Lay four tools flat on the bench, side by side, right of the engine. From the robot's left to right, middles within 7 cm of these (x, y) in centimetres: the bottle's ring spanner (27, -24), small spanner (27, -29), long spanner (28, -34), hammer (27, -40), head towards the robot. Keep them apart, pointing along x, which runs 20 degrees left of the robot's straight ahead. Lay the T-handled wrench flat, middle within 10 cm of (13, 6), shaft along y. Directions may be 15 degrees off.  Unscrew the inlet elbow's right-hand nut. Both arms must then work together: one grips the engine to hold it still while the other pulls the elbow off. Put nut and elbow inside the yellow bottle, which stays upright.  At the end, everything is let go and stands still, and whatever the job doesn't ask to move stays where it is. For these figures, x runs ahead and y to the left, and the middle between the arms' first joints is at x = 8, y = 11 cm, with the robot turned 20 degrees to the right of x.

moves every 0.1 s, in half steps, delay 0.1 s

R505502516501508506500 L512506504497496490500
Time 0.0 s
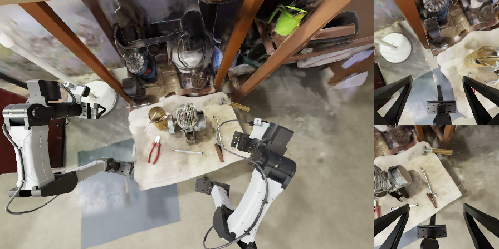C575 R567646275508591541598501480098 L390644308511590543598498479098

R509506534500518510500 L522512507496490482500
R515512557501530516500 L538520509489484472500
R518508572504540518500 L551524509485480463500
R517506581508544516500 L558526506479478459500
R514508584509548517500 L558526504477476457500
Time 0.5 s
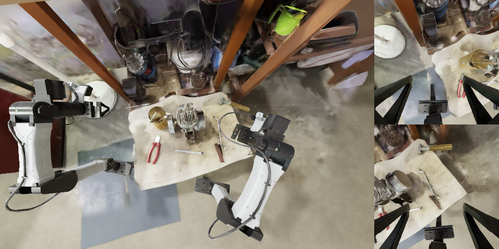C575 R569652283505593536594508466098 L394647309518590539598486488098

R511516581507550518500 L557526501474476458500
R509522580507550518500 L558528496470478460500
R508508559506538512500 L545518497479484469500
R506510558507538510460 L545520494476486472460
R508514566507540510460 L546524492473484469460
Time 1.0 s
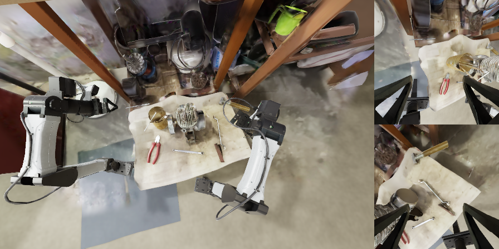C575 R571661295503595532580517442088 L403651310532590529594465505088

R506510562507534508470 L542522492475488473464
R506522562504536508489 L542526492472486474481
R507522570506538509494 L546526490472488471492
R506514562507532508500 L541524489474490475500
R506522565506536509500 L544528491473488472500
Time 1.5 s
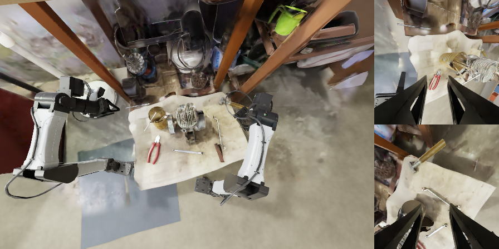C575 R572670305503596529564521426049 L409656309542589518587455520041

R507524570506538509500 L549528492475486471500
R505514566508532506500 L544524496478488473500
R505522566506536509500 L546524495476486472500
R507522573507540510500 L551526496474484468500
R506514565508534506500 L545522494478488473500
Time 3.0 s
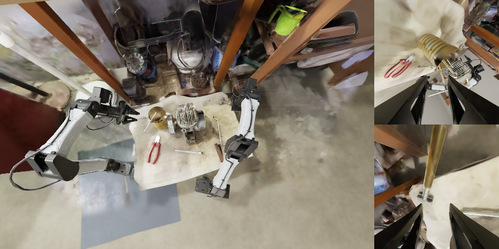C575 R576699336501597525494525403049 L431672307578563501546442567041

R490526540509528512500 L538474473471488473500
R488520539508522509500 L535472477475490473500
R491524541510520507500 L534474475475490473500
R490520530507514508500 L533474473471492473500
R489508522506508505500 L533474473469494474500
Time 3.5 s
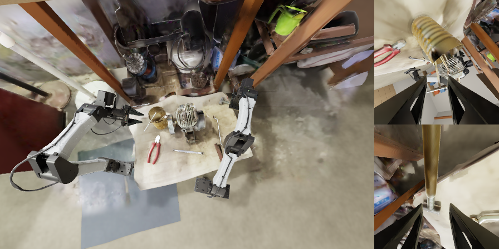C575 R576707341500597525475525406049 L437672304586552499531449580041

R490494520508502503500 L532474471473496477500
R490492520507500500500 L525474477477498480500
R489492517506500502500 L523474477481498483500
R489492517507500500500 L521476479484498485500
R492494514 L523480477484500485500
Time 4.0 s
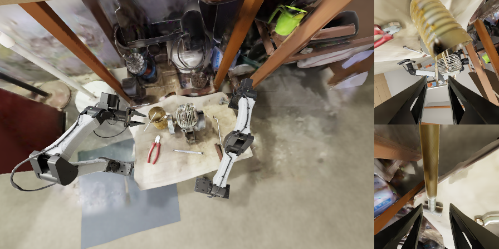C575 R576707342500596527472526407049 L442671302590543496524459588041

R494496508 L521480476484500485500
R496498502 L517482481485500486500
L512480481490502490500
L508480486494502491500
L507482488499504492500
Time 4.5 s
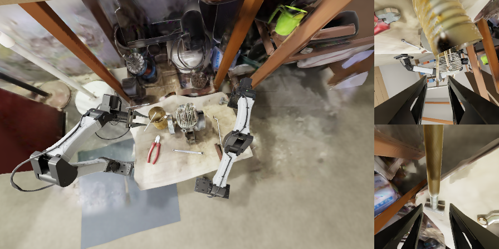C575 R575707344500596528473527408049 L444670301592539494521466592041

L505482486500504493500
L505482486502504494500
L504486491502502494500
L503492492
L502498497
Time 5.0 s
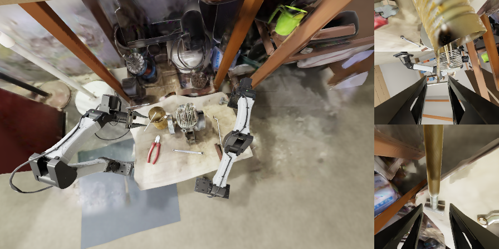C575 R575707344500596528473527408049 L445668299593537493521465591041

hold
hold
hold
R504514508502502501500 L516504505504502498500
R508528513 L531508506505502496500
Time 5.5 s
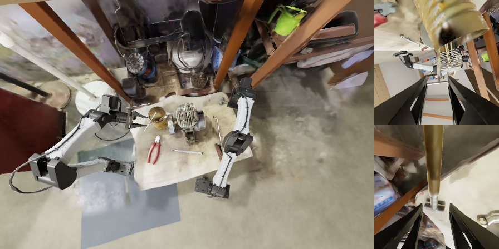C575 R575707344500596529473527408049 L445668299593535493520464591041

R509538514500506503500 L535512504501500498500
R508538506498506503500 L523516500493498502500
R508532503500504503489 L516518502491496506500
R509522504502504501489 L516520505494494505500
R506526495496504502495 L515522507495494506500
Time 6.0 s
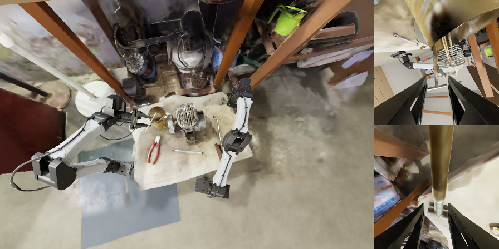C575 R576711348500595532471531409041 L452668299594532492522459589041

R506528489493504502500 L514524505492494507500
R506530492495504504500 L512520507495494506500
R508534493495502504500 L512522507495494506500
R508536493493502502500 L512524507495494506500
R507534490493502502500 L508522509495494506500
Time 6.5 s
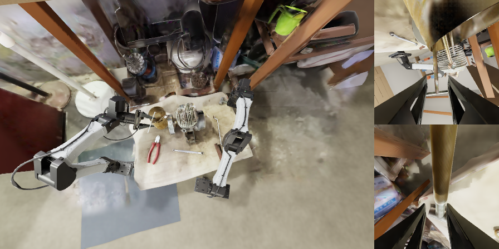C575 R576713349500595532470531410039 L455669298594532492521459589041

R508524493 L503520510494494508500
R508512493 L500520510495496506500
R508512493 L500518510497496508500
R508510493 L500518510497496508500
R508512493497502500461 L500518510497496508460
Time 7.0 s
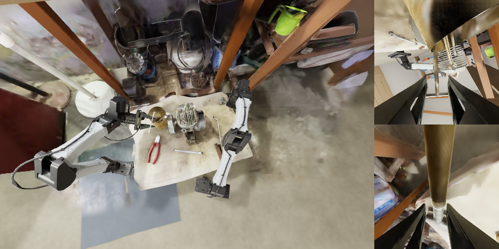C575 R576715348500595531470530409039 L456669298594532492521460589041

R508510493497502500461 L500514510498496506460
R505512494497502500478 L501508508500498503486
R505512494497502500478 L501506508500498503495
R503512492496500502478 L501506508502498501495
R500512493 L501506508502498501495
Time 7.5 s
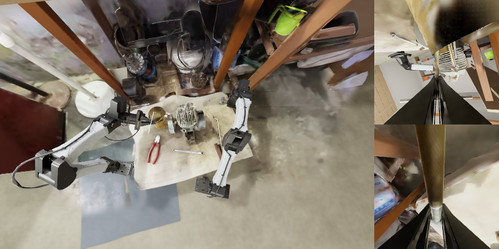C575 R576715349500595531470530409022 L456671298594533492521462590007

R502510494 L500506507
R502510494 L500506507
R502510494 L500506507
R502510494 L500506507
R502510494 L500504507
R502510494 L500504507
R502510494 L500504507
R502510494 L500504507
R500490487497498500490 L498494509493500502495
R499470479497496500490 L496484512486502502495
R501464468496482499490 L495476514482504501495
R505460461494468498481 L493466512481506498495
R507466455494456495500 L490456510481504495495
R509454464499448494500 L489446512482504491495
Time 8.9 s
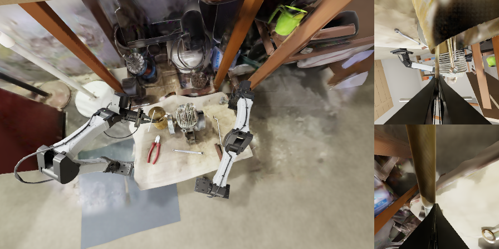C575 R576716343496597526476524406000 L456669300592537486524475594007

R507438470506446495500 L485422506490504490495
R507424478512446494500 L482398504500504487495
R505424481514454495500 L484392501508504483495
R503426482514458495500 L486388499510504480495
R503432480512460497500 L482382497510504480495
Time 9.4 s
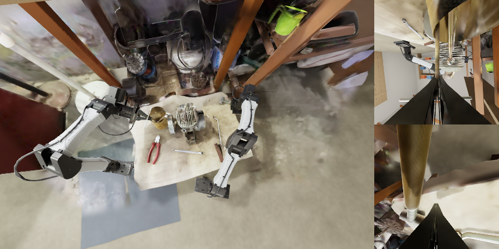C575 R578716336489597520502520402000 L453660301590540482525487596007

R504434478512458497500 L480370497512504481495
R504436485512468497500 L487394498512504481495
R502434484512468497500 L487400500512502481495
R503434480512466497500 L482400497508502483495
R504434475512462497500 L480384497508500483495
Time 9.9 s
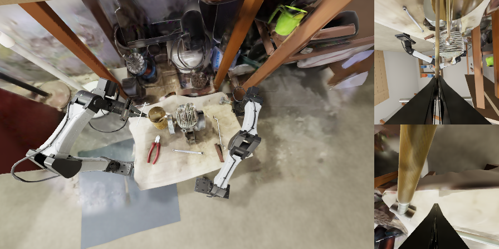C575 R580715332484597517520521404000 L450645300590539481526486596007

R505436484514470498500 L486404499512502481495
R505436476514462498500 L491416478519508485495
R505438464513454500500 L494420458524514488495
R503438472514462498500 L497432465524512488495
R507438470517458498500 L503454450530518490495
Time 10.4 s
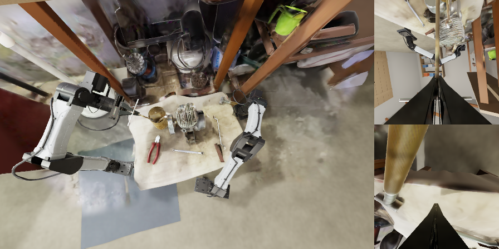C575 R581714325478597513538521410000 L447631297590539480529481594007

R506438462516452499500 L509474432538526493495
R509440452516444499500 L512480411544532496495
R514442445517442498500 L510486402546536495495
R514444445518440496500 L507498405545536494495
R511446446516438495500 L507510415542538494495
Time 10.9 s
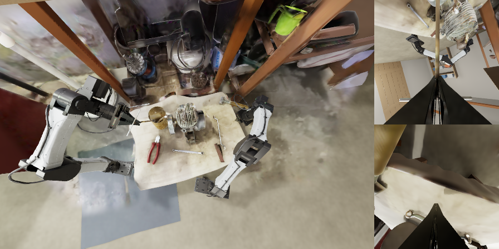C575 R584713315472596508560524423000 L450630284585545472546464581007

R510450447516436495500 L508518423542538494495
R512454448515436497500 L509522432544538491495
R508454466514452495500 L503510450533526490495
R509456472513456492500 L501508456530526490495
R509458472513458492500 L503508460528526489495
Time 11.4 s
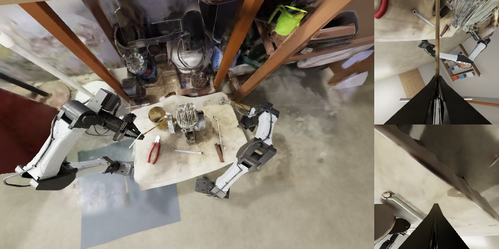C575 R586713305468595501580528446000 L453637272577553464563450560007

R510458470512460491500 L506510456527526488495
R511456478512470491500 L501500468521518489495
R511456483510474490500 L499496472518516489495
R507456485509476492500 L499496474517516488495
R508458483509478492500 L501498473517516488495
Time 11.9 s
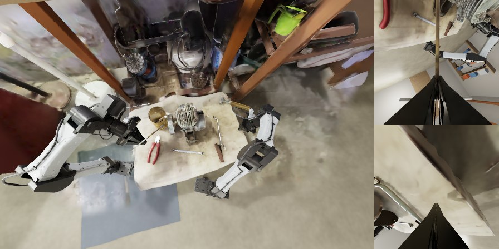C575 R587713300468595497588529462000 L454641267572557460570444546007

R508458483509480492500 L501496476516514489495
R509458484509480492500 L499494474514514488495
R510458487509480492500 L499494474514512488495
R507458488509480492500 L501494476514514488495
R507458490508484493500 L499490479511510488495
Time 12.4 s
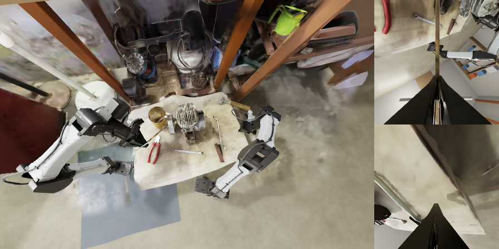C575 R587713298468595494591529471000 L456645265569560458573442537007

R506456495508490493500 L497486485510508487495
R507456498508494493500 L495484486507504488495
R507456500509494492500 L495480486507504488495
R506456502509494492500 L495480486506504489495
R504456501508496493500 L497480488504504488495
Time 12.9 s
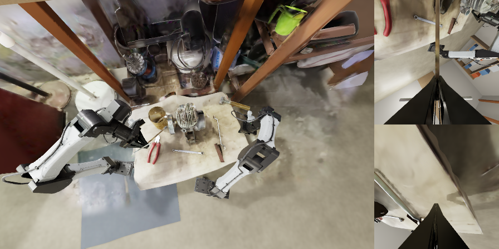C575 R588713296468595493592529475000 L456646264568561458573441533007

R504462501508496493500 L497482488503504490495
R505476504506498495500 L499488492502502491495
R503492502 L502492494
L502496497
hold
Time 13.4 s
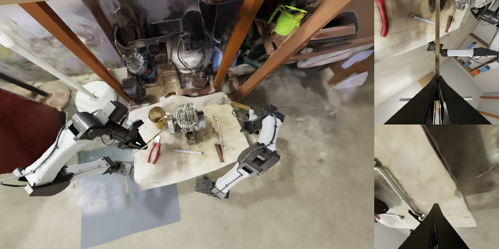C575 R588708297472596496594527478000 L455643262570559459571436530007

hold
hold
hold
hold
R501506483499484502500 L507520488510512500495
R504510468499470502500 L515540474520524500495
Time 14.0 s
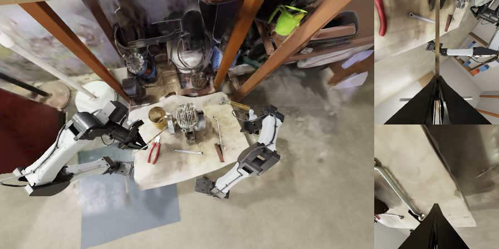C575 R588708297472596495594527478000 L456643262570558459571436530007

R507514458499456502500 L517556465527534501495
R508512456500448500500 L516564469534536501495
R506510459502446501500 L515566474538536499495
R505508461502448501500 L515568474541536499495
R501514468502456501500 L514570475541536499495
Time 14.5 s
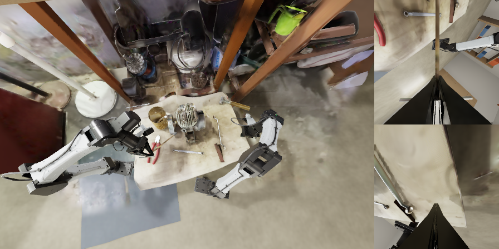C575 R589711289472595487596529502000 L461654254562563452572431503007

R500518477503466500500 L514572478542536497495
R495522486503478500500 L515572481542536497495
R493524492503486500500 L513574482542536497495
R494514498501492498500 L515574484544536496495
R496504499 L515578484545534497495
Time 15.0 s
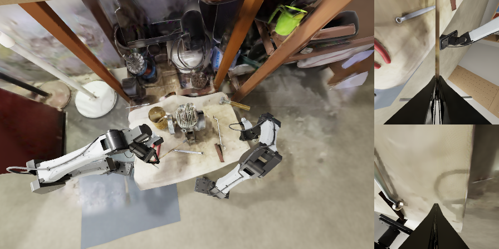C575 R588716285473595482594530518000 L465667246553570453564430469007

L514580485544534498495
L514582488544532498495
R498498503 L514584491545532497495
R498498503 L513586490545532497495
R499498502 L512586491545532497495
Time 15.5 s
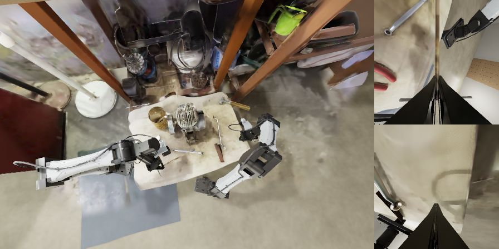C575 R588717285474595482594530518000 L469679239549577458547436439007

L512586491546530495495
L510590493548530494495
L509592494549528495495
L506596499545524497495
L505590504541520499495
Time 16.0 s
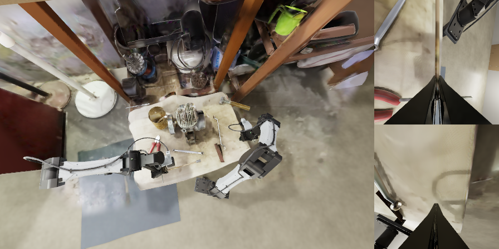C575 R588717285474595483594529519000 L472694233548581466524451416007

L501582508536514499495
L499556514527508501495
L499548517520504503495
L501542518518500503495
L501546516515500504495
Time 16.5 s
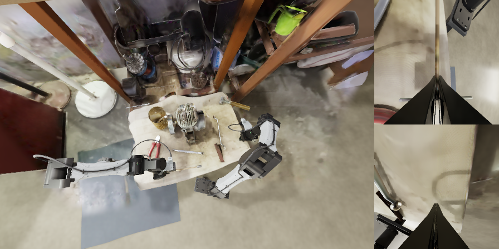C575 R588717285474595483594529519000 L473705231549583472514461409007

L498544513514500505495
L499536514512498504495
L499534514512498504495
L499532514510498503495
L496534515511496506495
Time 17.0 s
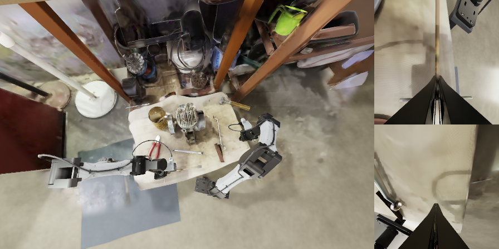C575 R588717285474595482594529519000 L473710231549583473512463408007

L496534515511496506495
L499528514509496504495
L499522514509496504495
L499518514509496504495
L499516514509496504495
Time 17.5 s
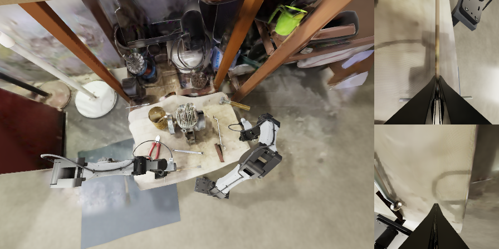C575 R588717285474595482594529519000 L473713231548583474512464408007

L499516514509496504495
L499516514509496504495
L500512513508496503495
L501506508
L501502506
L502500501
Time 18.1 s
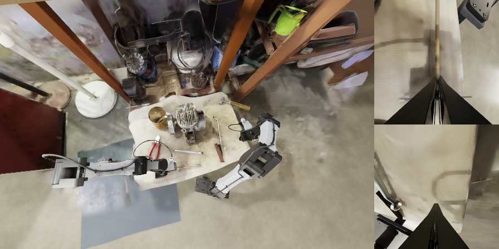C575 R588717285474595482594529519000 L472715232547585478515467407007

L502500501
hold
hold
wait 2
R498488509500512500500 L500498500500500500520
R499478517500522497500 L500498500500500500520
